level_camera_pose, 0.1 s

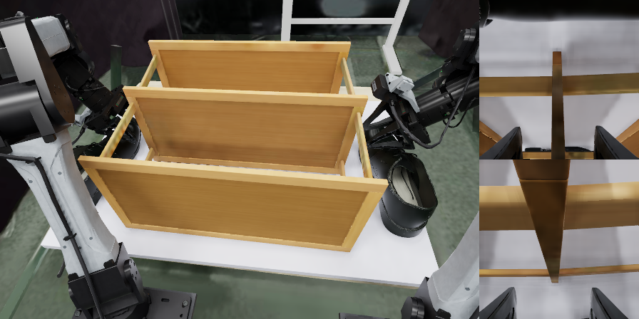R 236 429 402, -74 66 9, 14 1 99, 50. L -272 456 472, 48 87 -8, 13 2 99, 50. Camera 561, -5 77 63, 100 6 0
R559607351426566509514501599050 L432614368548587492513502599050

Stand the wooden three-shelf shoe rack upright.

R555608351420560510514501599050 L436615368554584492514500599050
